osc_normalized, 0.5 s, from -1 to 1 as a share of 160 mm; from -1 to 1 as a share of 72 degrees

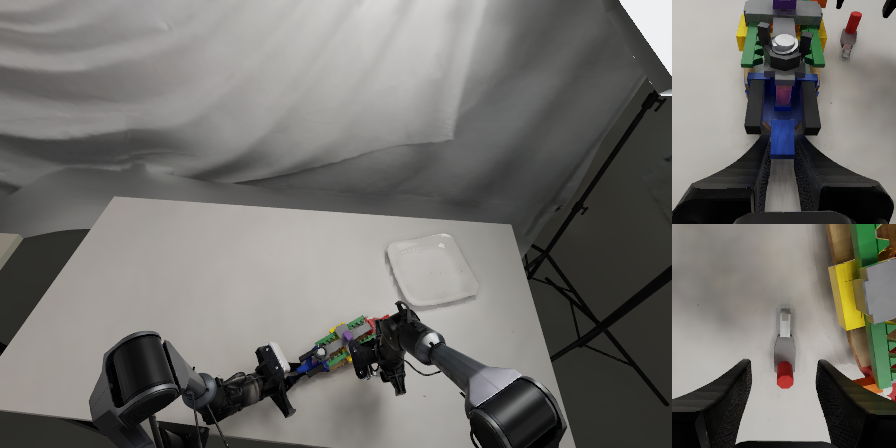R 218 -148 59, 1 3 -100, 95 31 2, 49. L 192 53 33, 48 -65 -58, -80 -60 0, 18. Camera -70 -37 919, 64 3 -77, 9 -100 3

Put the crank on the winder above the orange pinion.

[-0.001, -0.002, -0.002, 0.000, 0.003, -0.003, 0.01, 0.000, 0.000, 0.000, 0.000, 0.000, 0.000, 0.93]
